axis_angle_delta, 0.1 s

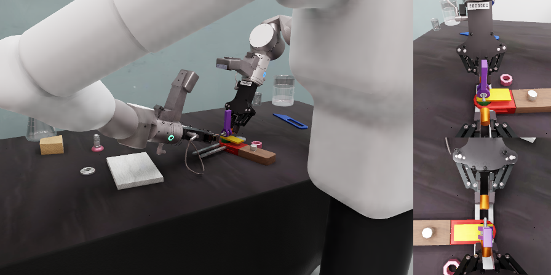R 489 -51 51, -16 47 -87, 95 31 -1, 15. L 463 21 46, 29 -89 -34, -95 -31 0, 15. Camera -321 454 366, 83 -44 -34, -46 -89 0

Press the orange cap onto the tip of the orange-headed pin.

right position: 0.0 0.0 0.0; rotation: 0.46 0.64 -0.61 0.1; gripper: 0.0
left position: 0.3 -0.7 0.1; rotation: 0.29 -0.85 -0.45 0.3; gripper: 0.0
